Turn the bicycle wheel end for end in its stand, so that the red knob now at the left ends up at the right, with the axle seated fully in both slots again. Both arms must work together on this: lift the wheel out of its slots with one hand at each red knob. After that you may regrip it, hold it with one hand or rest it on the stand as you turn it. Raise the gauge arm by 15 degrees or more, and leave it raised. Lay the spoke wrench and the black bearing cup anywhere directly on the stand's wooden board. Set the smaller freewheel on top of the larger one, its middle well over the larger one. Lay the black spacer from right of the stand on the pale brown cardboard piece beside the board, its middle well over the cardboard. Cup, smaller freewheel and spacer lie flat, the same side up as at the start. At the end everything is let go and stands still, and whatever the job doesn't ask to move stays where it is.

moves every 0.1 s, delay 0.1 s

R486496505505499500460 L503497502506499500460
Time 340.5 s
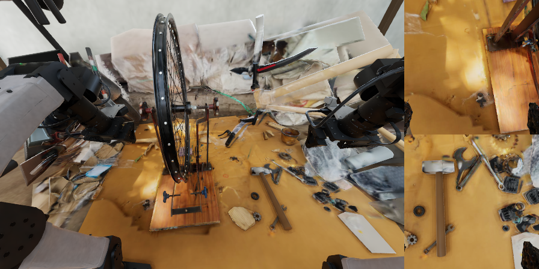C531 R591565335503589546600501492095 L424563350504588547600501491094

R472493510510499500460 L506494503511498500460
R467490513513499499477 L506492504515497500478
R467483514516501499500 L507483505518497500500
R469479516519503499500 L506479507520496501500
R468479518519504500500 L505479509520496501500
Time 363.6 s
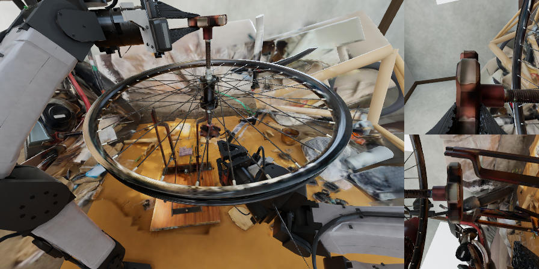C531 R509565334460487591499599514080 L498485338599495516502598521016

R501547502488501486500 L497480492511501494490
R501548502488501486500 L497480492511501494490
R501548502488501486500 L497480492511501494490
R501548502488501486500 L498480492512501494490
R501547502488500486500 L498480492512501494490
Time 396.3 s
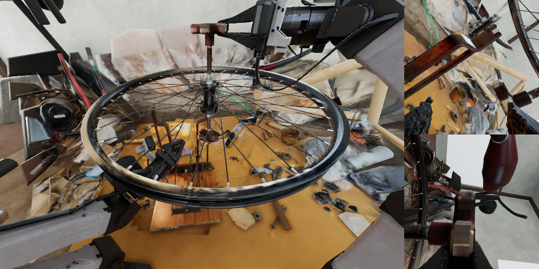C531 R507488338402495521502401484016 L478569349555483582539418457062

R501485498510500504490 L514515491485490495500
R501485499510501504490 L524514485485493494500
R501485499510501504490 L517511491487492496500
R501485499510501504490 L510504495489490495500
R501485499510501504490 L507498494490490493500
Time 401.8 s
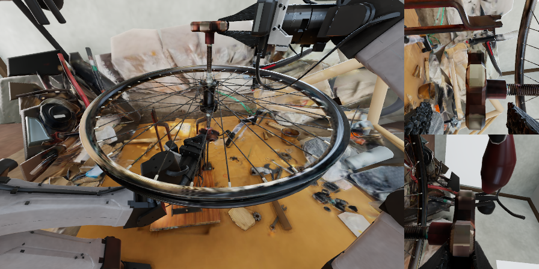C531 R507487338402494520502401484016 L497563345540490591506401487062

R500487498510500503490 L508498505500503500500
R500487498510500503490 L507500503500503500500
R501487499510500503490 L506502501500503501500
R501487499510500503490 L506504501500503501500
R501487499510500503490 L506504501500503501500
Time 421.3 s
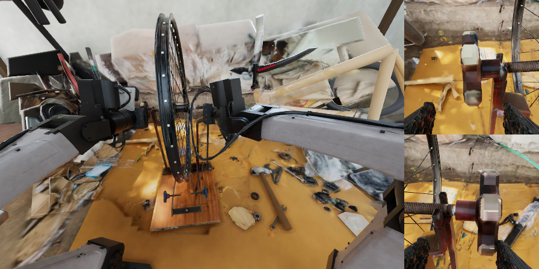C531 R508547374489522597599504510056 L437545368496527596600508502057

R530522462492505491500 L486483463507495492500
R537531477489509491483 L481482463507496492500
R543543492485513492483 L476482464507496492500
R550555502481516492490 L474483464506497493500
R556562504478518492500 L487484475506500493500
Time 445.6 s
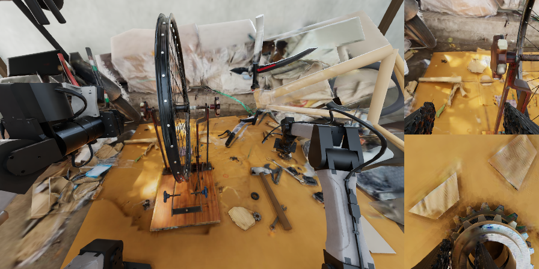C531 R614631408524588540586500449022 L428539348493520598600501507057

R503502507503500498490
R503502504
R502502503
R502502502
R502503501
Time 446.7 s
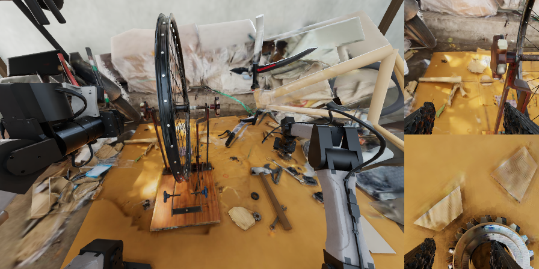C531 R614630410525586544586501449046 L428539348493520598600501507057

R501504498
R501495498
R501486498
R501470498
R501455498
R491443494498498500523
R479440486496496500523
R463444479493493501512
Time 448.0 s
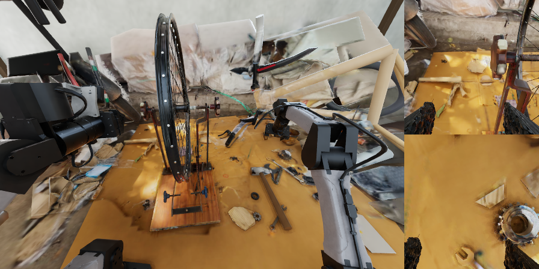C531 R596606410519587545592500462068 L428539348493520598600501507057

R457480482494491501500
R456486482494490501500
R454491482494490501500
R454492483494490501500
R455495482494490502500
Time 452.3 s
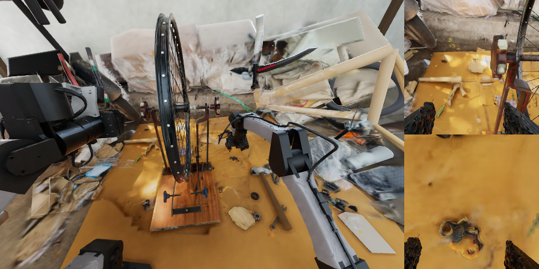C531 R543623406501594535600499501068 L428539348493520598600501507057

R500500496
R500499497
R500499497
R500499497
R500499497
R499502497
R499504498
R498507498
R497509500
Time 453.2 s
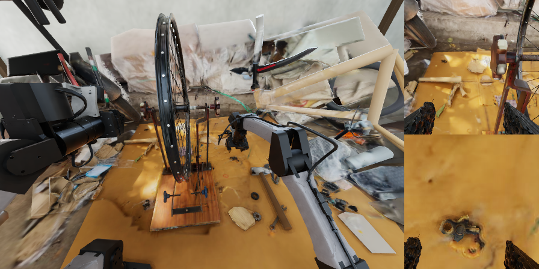C531 R542624405501594533600499501068 L428539348493520598600501507057

R497510501
R497511503
R497513504
R497514504
R497513505
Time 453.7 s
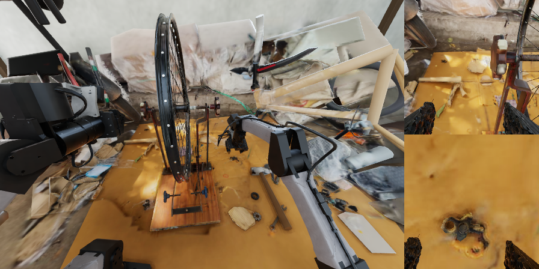C531 R541626404501595532600498502068 L428539348493520598600501507057

R498513505
R498514505
R499514504
R499515504
R499514505
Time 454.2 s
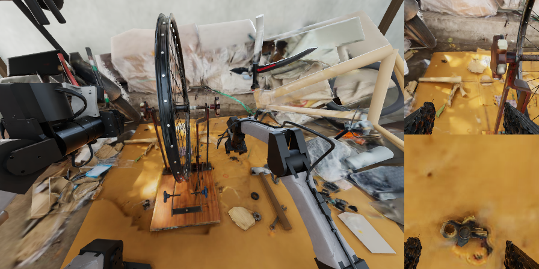C531 R541629404501595532600498502068 L428539348493520598600501507057

R499513505
R499513506
R499514505
R499514505
R499515504
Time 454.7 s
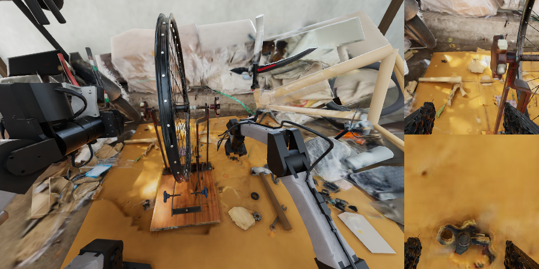C531 R541633404501595532600498502068 L428539348493520598600501507057

R499515504
R499514505
R499514505
R499515505
R499516504
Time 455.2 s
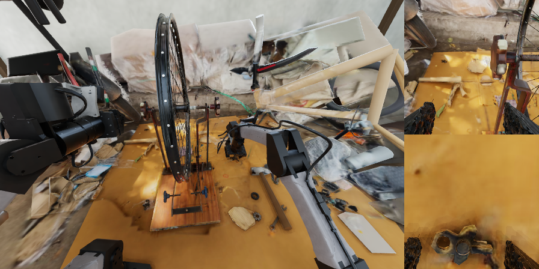C531 R541636405501595533600498502068 L428539348493520598600501507057

R500519502
R500522500
R500500500500500500500
R500500500
hold
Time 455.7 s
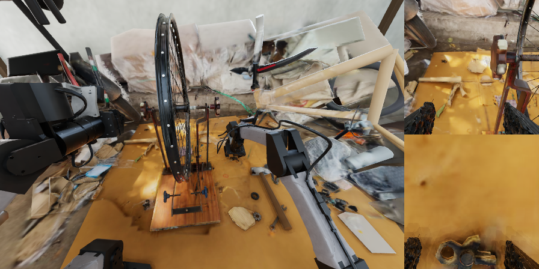C531 R540636406500593536600499502068 L428539348493520598600501507057

hold
R501501499500500500495
R501501499500500500495
R501501499500500500494
R501501499499500500494
R501501499499500500494
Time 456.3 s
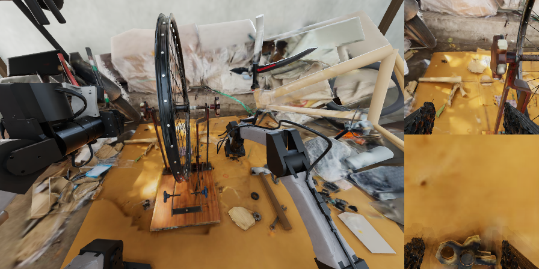C531 R540636406500593536600499502062 L428539348493520598600501507057

R501501499500500500494
R501501499500500500494
R501501499500501500494
R501501499499501500494
R501501499499501500494
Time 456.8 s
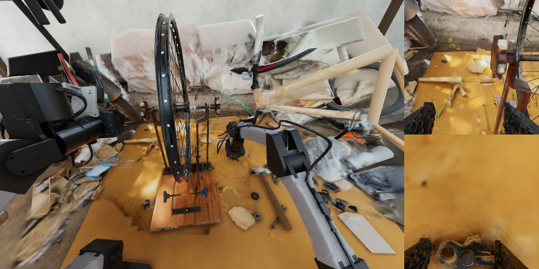C531 R540636406499593536600500503051 L428539348493520598600501507057

R501501499499501500494
R501501499500501500494
R501501499500501500494
R501501499500501500495
R501501499499500500495
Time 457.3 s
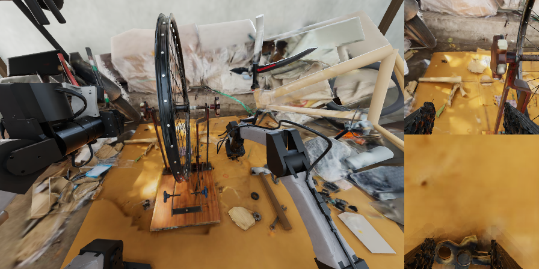C531 R540636406499593536600500503046 L428539348493520598600501507057

R501501499499500500507
hold
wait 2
R501492499
R501483499
R502467494
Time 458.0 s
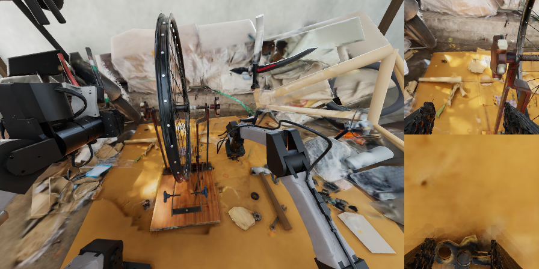C531 R540636406500594535600499503046 L428539348493520598600501507057

R503453490
R501444474502499500500
R497430463504497501500
R495434472506497501500
R491444474507496502500
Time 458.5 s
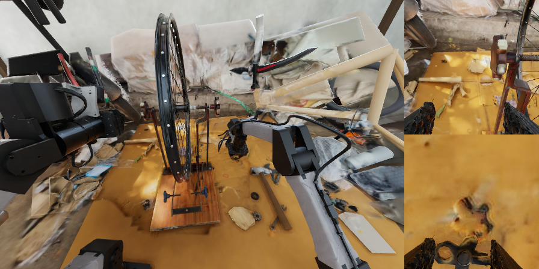C531 R541627396501596530600498504046 L428539348493520598600501507057

R492462471505496501500
R494473460502495500500
R494473476505496501500
R492468479508496502500
R492468476509496503500
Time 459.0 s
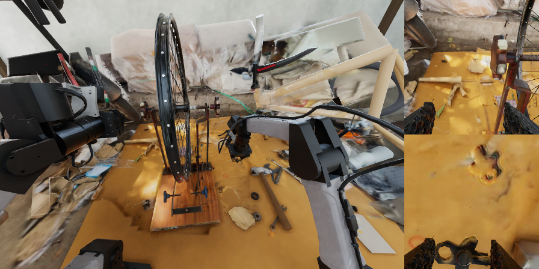C531 R539619382500596527600497509046 L428539348493520598600501507057

R492471467508495503500
R492472480509496503500
R490473482510496503500
R491477479509496503500
R491481467508496503500
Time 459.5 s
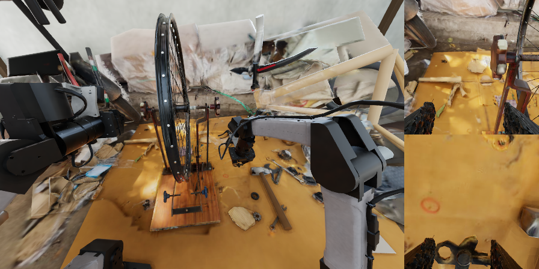C531 R537616369499596527599498514046 L428539348493520598600501507057

R490480465508495503500
R490480466509496504500
R491482468509496504500
R493484481509499504500
R493486480508499504500
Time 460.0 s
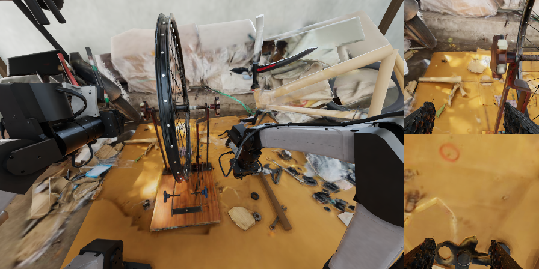C531 R535615350496597526597497523046 L428539348493520598600501507057

R493489477508500504500
R493491467507499504500
R492493465508499504500
R493496468508499504500
R494501469508500504500
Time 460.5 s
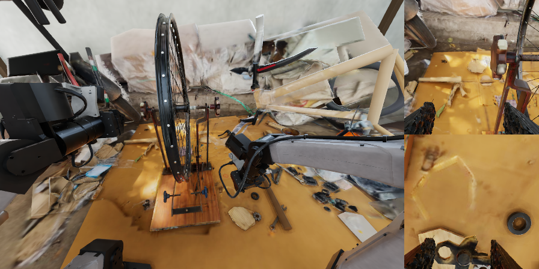C531 R532616335494597525595498530046 L428539348493520598600501507057

R496498484508502503500
R496502487509503504500
R496507488509503504500
R497511483508502503500
R496510493508502504500
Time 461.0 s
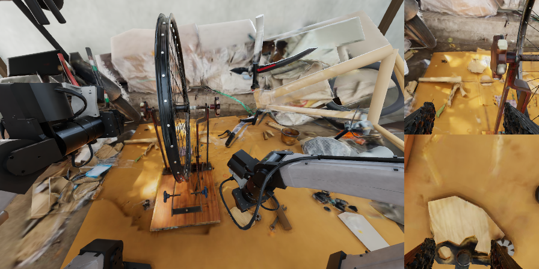C531 R532623321493597524594498535046 L428539348493520598600501507057

R495509505509504505500
R496508512510505505500
R496508513509504505500
R495504513509504504500
R496504512508504503500
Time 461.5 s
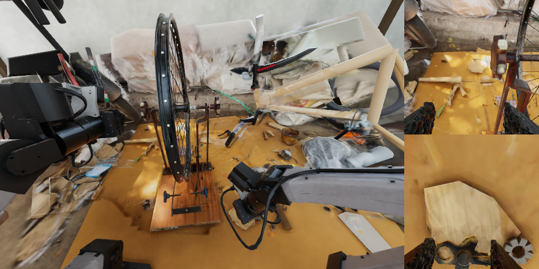C531 R532629318491596525593499536046 L428539348493520598600501507057

R496504512507504503500
R498504510506503502500
R499505509506503502500
R499505509506503502500
R499504509506503502500
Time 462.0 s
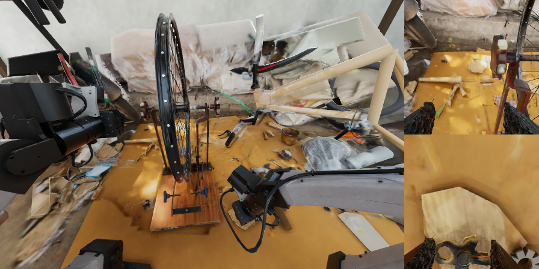C531 R531632319490596526594500535046 L428539348493520598600501507057

R498503510506503502500
R498503510506503502500
R498501509506503502500
R499500508505503501500
R499497508505503501500
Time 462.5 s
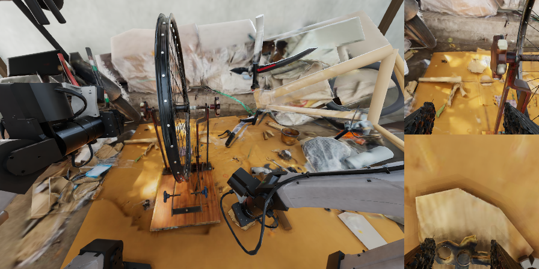C531 R531635319490596527594500535046 L428539348493520598600501507057

R499497508505503501500
R499497508505503502500
R499497508505503501500
R499497508505503501500
R499497508505503502500
R499497508505503502500
R499497508505503501500
R499497508505503501500
R499497508505503502500
R499497508505503502500
R499497508505503501500
R499497508505503501500
R499497508505503502500
R499497508505503502500
R499497508505503502500
R499497508505503502500
R499497508505503502500
R499497508505503501500
R499497508505503501514
R499497508505503501512
R499497506504502501507
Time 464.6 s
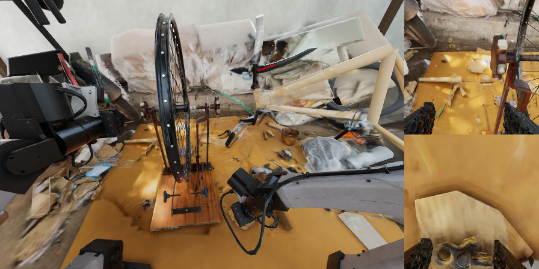C531 R531635320490595528594500534054 L428539348493520598600501507057

R500498504503502501500
R501499503
R501499502
R501489503
R501479503
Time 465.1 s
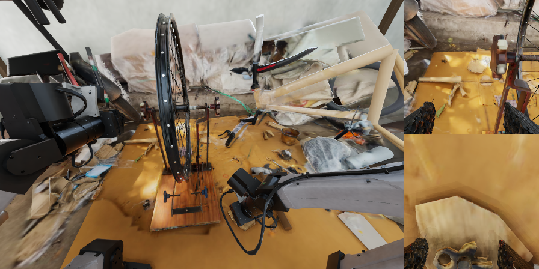C531 R530635320490595529594500534058 L428539348493520598600501507057

R501464503
R500448504
R504447504503494501490
R512456500503487501490
R518473494501480499494
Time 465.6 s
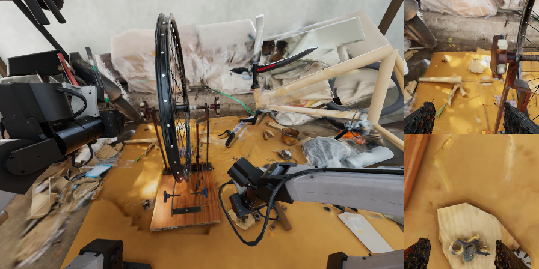C531 R529623322486593533594501535051 L428539348493520598600501507057

R517481492499475500500
R512487491500472501500
R510490490500470502500
R508492489500469502500
R509496487500469502500
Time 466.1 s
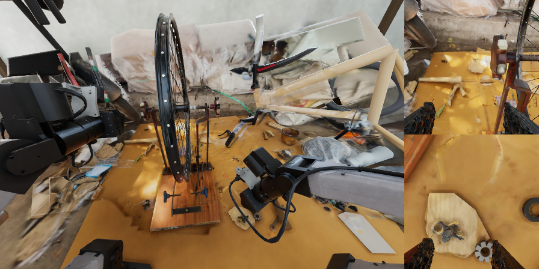C531 R536617323479593531582500557048 L428539348493520598600501507057

R508498487500469503500
R508498486500469504500
R507498486501468504500
R507498485501468505500
R506500484501468505500
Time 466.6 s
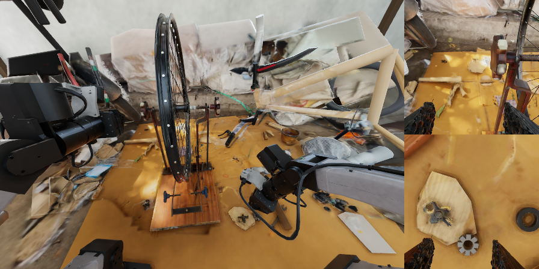C531 R541618322470592524561500579048 L428539348493520598600501507057

R506500484501468505500
R504502484500467505500
R504504483499468505500
R503504484499468506500
R502501485500469507500
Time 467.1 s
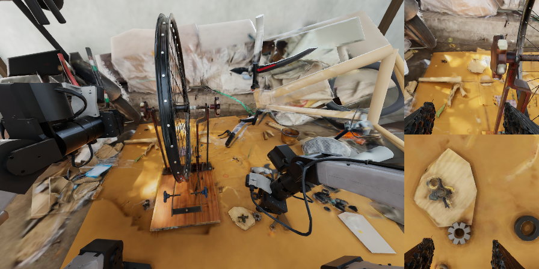C531 R545620321462591514532499595048 L428539348493520598600501507057

R499501488501476507500
R497500490501483506500
R495500492500490506500
R496502491499494506500
R498505492498496505500
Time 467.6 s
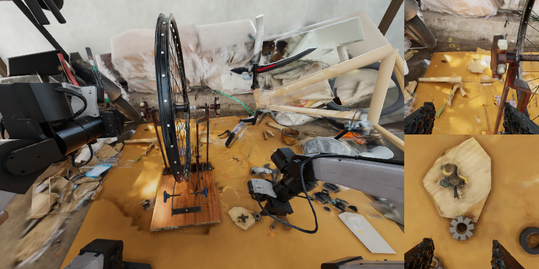C531 R547623319458591507511498599048 L428539348493520598600501507057

R498506493498497505500
R497503495499497505500
R496500496499498505500
R496498496500498505500
R496498496499499505500
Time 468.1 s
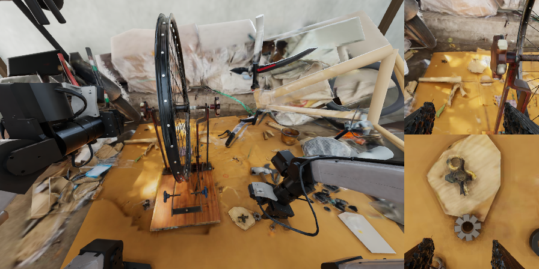C531 R548625318458591504509500600048 L428539348493520598600501507057

R496498496499499505500
R496497496499499505500
R496497496499499505500
R496497496499499505500
R496497496499499505500
R496497496499499505500
R496498496499499504500
R497498497499499503500
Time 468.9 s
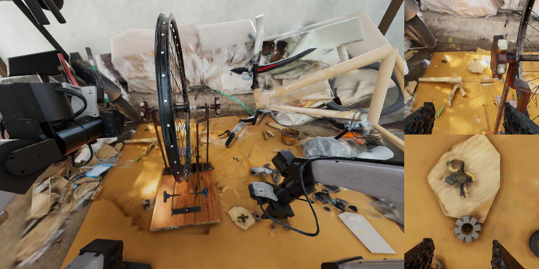C531 R547625318456590504509500600048 L428539348493520598600501507057

R498498498
R499499498
R499499498
hold
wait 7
R500502499
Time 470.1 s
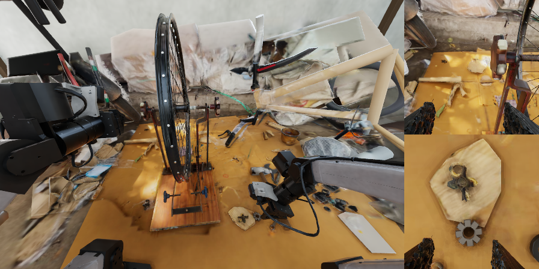C531 R546625318454589504508500600048 L428539348493520598600501507057

R500505500
R499508501
R499510503
R498511506
R497510507
R497509508
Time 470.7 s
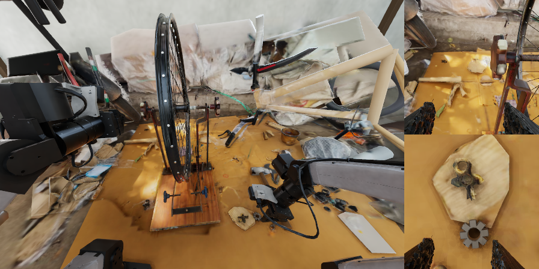C531 R547627317454589502508502600048 L428539348493520598600501507057

R498509507
R498510506
R498511505
R498511506
R498510506
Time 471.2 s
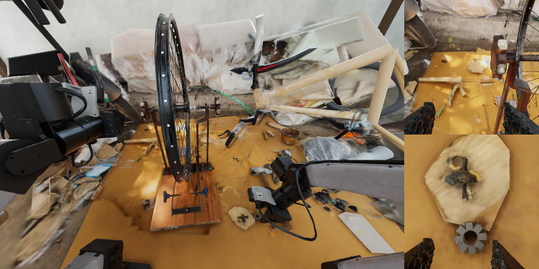C531 R547631317454589502508502600048 L428539348493520598600501507057

R498510506
R498510506
R498511505
R498508505
R498508505
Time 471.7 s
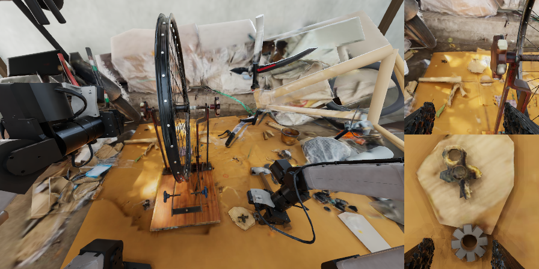C531 R547634317454589502508502600048 L428539348493520598600501507057

R498508506
R498510505
R498511505
R499512504
R500500500500500500500
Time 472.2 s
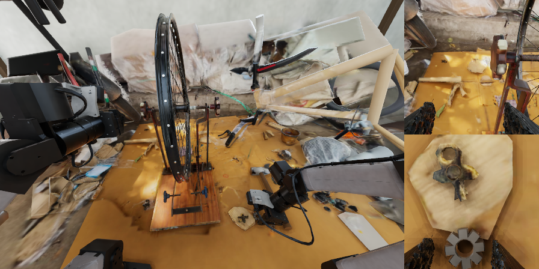C531 R546636319453588504508500600048 L428539348493520598600501507057

R500500500500500500500
hold
hold
R500500500500500499495
R500500500500500499495
R500500500500500499491
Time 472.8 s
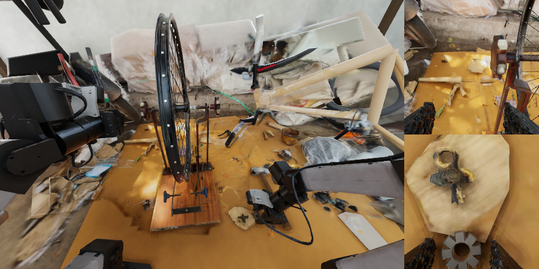C531 R546636319452588504508500600045 L428539348493520598600501507057

R500500500500500499491
R500500500500500499491
R501500500500500499491
R501500500500500499491
R501500500500500499491
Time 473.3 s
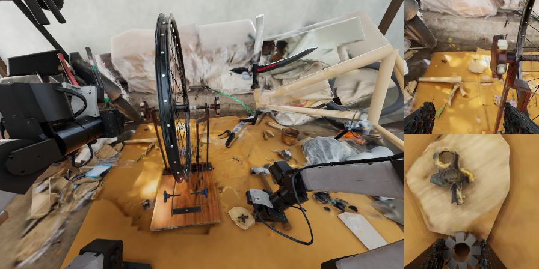C531 R545636319452588504508500600029 L428539348493520598600501507057

R501501500500500499491
R501500500500500499495
R501500500500500499495
R501501500500500499495
R501500500500500499506
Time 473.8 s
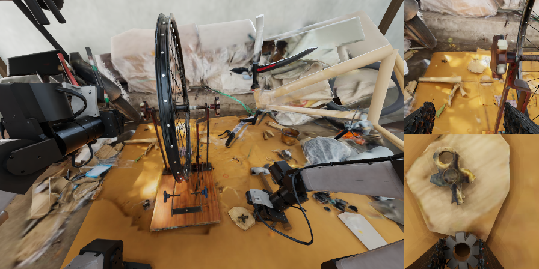C531 R545636319452588504508500600028 L428539348493520598600501507057

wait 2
R501491500
R501482500
R501467501
R500453504
R490461516502503502500
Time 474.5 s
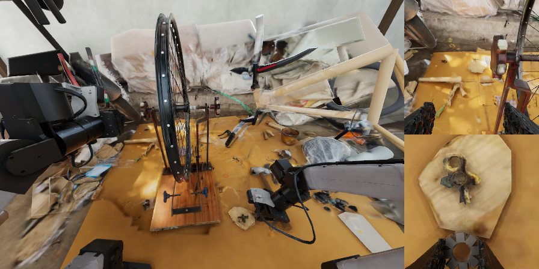C531 R546631318452588504508500600028 L428539348493520598600501507057

R481475523501506505500
R473489527499509507500
R468492535500511509500
R465489545504513511500
R463485553507513513500
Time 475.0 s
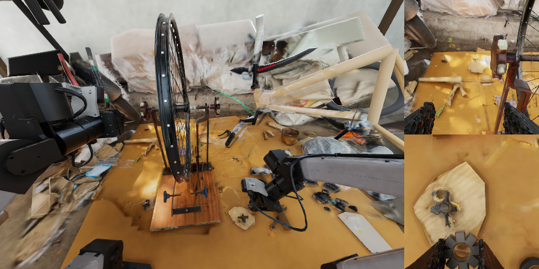C531 R539625324450586505514502599028 L428539348493520598600501507057

R470485545507511511500
R469484546507511512500
R466484547507511512500
R461483552508511513500
R468483545508509512500
